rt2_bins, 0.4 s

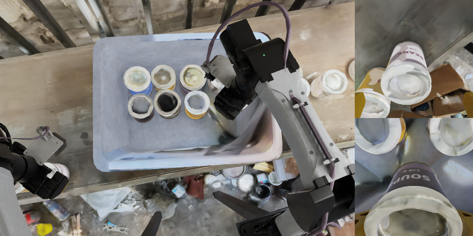R 354 -182 173, -1 1 -100, 52 -85 -1, 67. L 322 328 134, -5 -1 -100, -76 -65 4, 93. Camera 219 11 885, 18 -5 -98, -29 -96 0

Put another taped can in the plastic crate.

0 129 128 128 128 128 128 88 127 134 122 128 127 127 1
